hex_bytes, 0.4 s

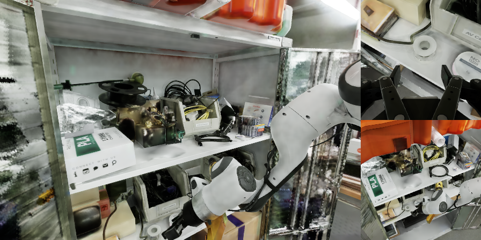R -38 495 512, -61 73 30, 46 3 89, 65. Camera 572, 0 21 98, 100 0 0

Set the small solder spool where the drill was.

80580D8088038007F8434
